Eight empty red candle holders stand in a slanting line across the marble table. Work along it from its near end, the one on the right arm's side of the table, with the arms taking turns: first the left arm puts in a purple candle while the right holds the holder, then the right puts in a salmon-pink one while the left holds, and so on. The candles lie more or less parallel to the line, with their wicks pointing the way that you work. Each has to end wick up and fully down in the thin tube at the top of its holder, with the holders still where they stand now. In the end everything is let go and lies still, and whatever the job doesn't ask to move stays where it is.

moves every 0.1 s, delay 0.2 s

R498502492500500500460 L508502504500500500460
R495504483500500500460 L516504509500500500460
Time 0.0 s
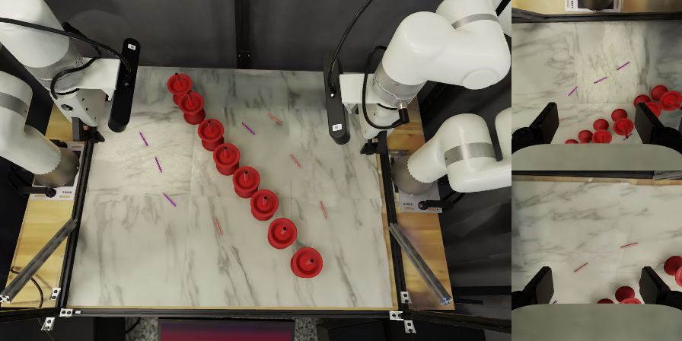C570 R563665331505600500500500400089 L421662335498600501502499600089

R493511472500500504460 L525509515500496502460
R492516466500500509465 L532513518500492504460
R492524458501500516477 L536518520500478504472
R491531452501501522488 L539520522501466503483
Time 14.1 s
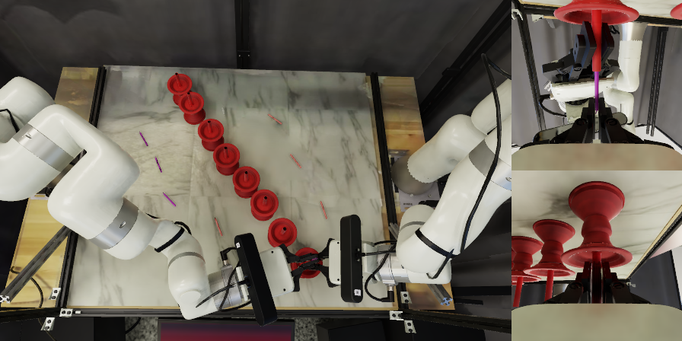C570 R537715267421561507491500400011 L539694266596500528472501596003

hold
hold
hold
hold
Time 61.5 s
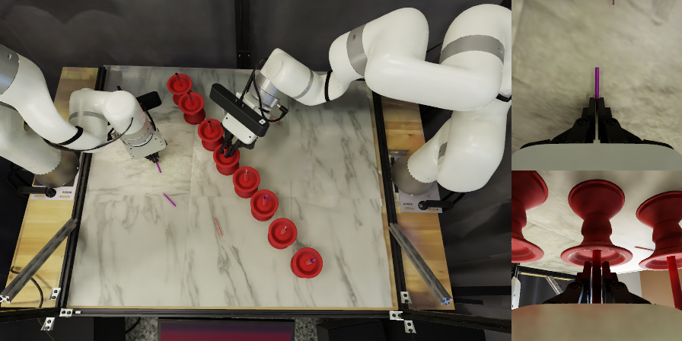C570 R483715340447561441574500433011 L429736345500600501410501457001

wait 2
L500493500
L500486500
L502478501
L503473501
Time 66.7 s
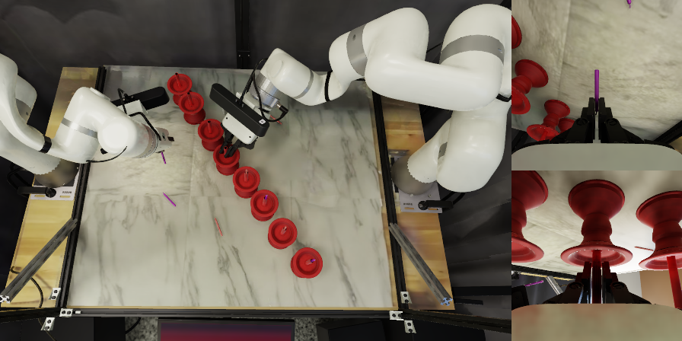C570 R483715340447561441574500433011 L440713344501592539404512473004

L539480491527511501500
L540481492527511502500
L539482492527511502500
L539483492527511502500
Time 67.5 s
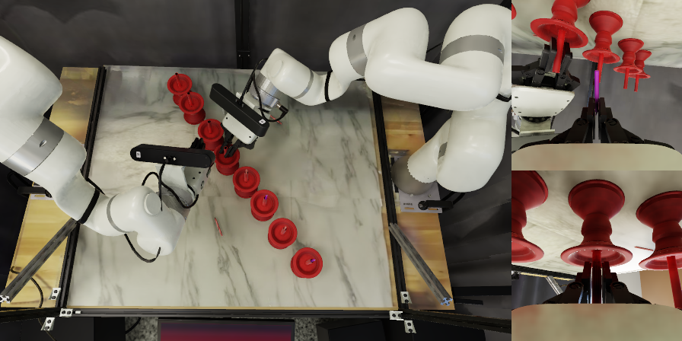C570 R483715340447561441574500433011 L471695340521533592402512518004

L521496499518506501500
L519499500514506502500
L515501503509503501500
L511504507504501500500
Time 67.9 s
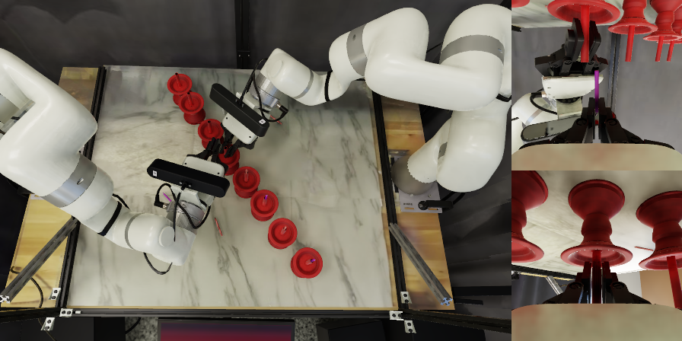C570 R483715340447561441574500433011 L481692339532505595405503532004

L507504504
L502501501
hold
hold
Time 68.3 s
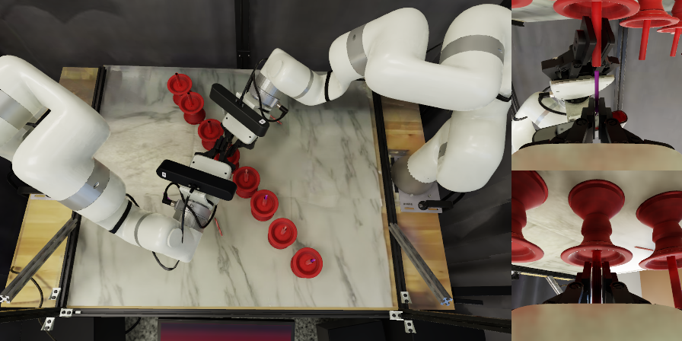C570 R483715340447561441574500433011 L485692341534499594406501534004

L500501500
L500502500
L500503499
L500503500
L500503500
hold
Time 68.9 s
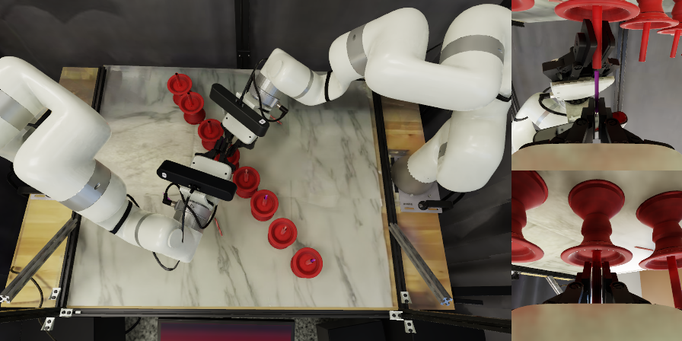C570 R483715340447561441574500433011 L485693340534500594406501534004

L500502500
L500502500
L500503500
L500502500
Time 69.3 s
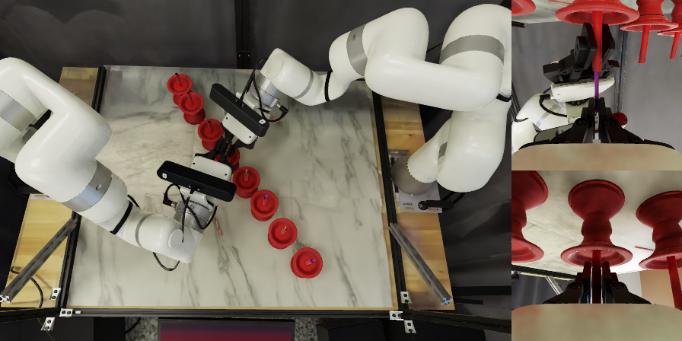C570 R483715340447561441574500433011 L485694340534499594406501534004

hold
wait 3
L500503500
L500506500
L500510500
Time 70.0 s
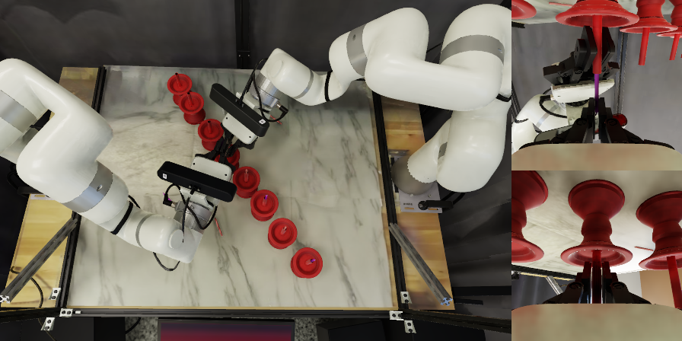C570 R483715340447561441574500433011 L485694340534500594406501534004

L500512500
L500512500
L500510500
L500507500
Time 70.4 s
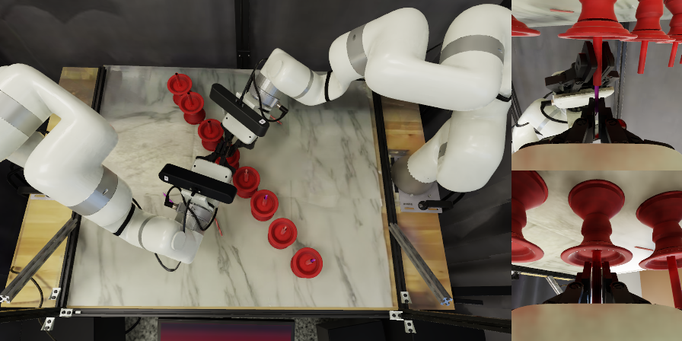C570 R483715340447561441574500433011 L485698340534500594406501534004

L500505501
L500502501500500500516
L500501500500500500516
L500500500500500500512
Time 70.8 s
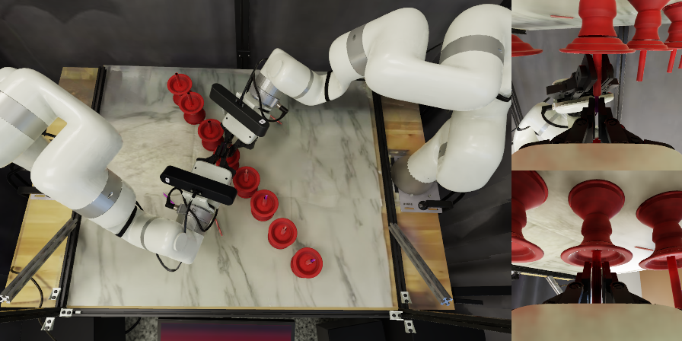C570 R483715340447561441574500433011 L485701340534500594406501534005

hold
hold
hold
R500500500500500500508 L498500495
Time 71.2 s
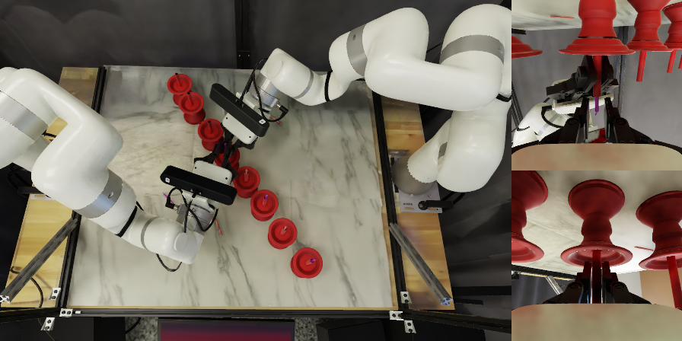C570 R483715340447561441574500433011 L485701340534500594406501534018

R500500500500500500508 L496500490
R504495505500500500507 L493501485499501501500
R508490509 L489502484498502502500
R513489517499505495500 L486503493493507504500
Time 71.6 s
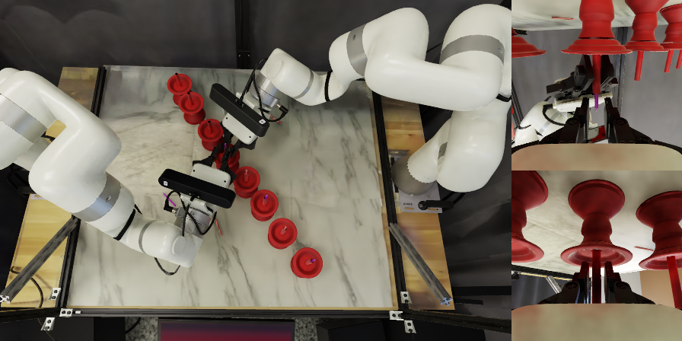C570 R484715340447561441575500433017 L484701338534500594406501534018

R518491523498509489500 L485504505489510506500
R519495526499513482500 L481502517489510507500
R518500525499516476500 L481504521489510507500
R517502525500518476500 L481505525489509507500
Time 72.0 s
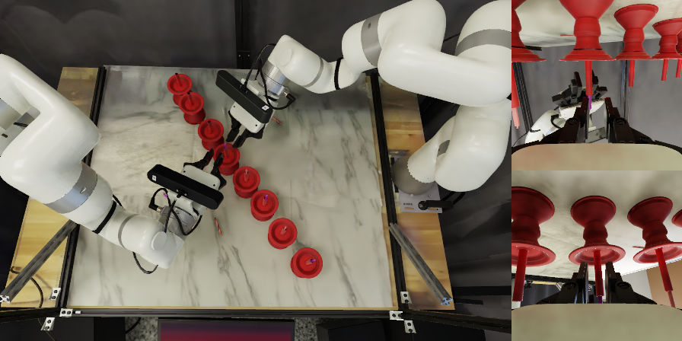C570 R490711348450567445567489426019 L479704336544514589411499545018

R517503527501520477500 L482505527489509507500
R517504528502522478495 L484506528489510506500
R517506529504523479495 L486506528488509506500
R518508528505524480500 L490506526491507505500
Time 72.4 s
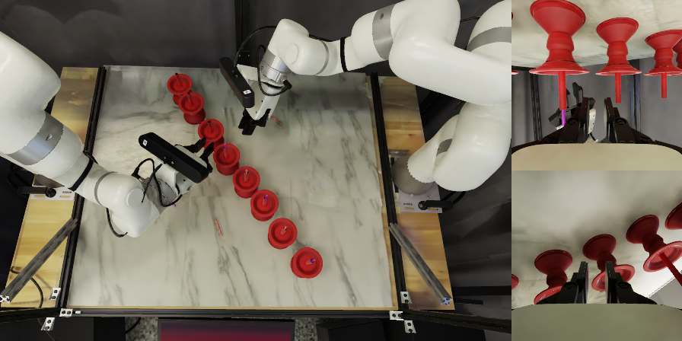C570 R498713359464583457534469411018 L473707345555533577419498558018

R518509527506525481500 L494505523493505503500
R518510527507526483500 L498507517496502502500
R517511526508525484500 L502505513
R516514524509526485500 L502504506
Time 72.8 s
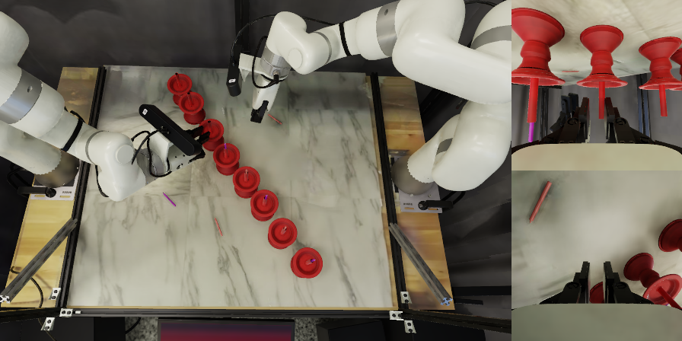C570 R507717371478594475488472405014 L470710355559546566425501567018

R514516522511526487500 L501501502
R513518518509521490500
R512520515507517492500
R508521511504510494500
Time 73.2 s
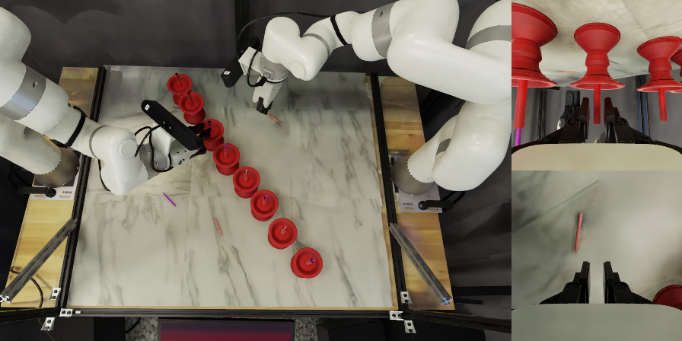C570 R513722381493600495448492415014 L471711357559546566425501566018

R504520506501504497500
R502511503
R501504500
hold
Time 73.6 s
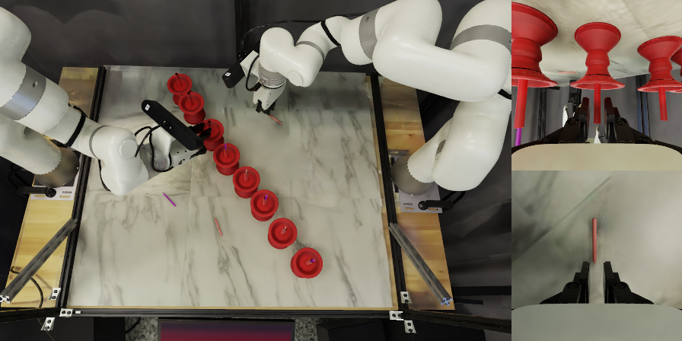C570 R516729385500600500437500423014 L471711357559546566425501566018

hold
R501504499 L502502503
R503509498 L504504506
R505513497 L506506508
R505514496 L507506508
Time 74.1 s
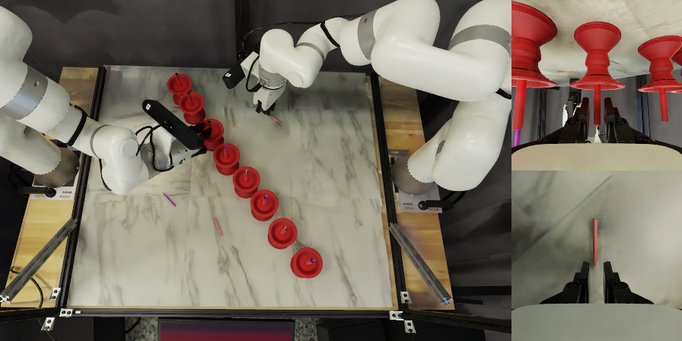C570 R516731385499600500436500423014 L471711358559546566425501566018

R503512497 L506505507
R502510498 L504504505
R501506500500500500495 L503503503500501500495
R501504500500500500495 L502502502500501500495
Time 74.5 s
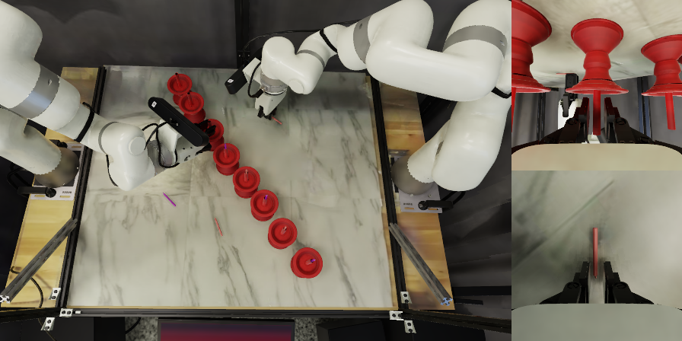C570 R518736384500600500436500423014 L474714361559546566425501566018

L500501501500500500495
L500500500500500500495
L500500500500500500495
hold
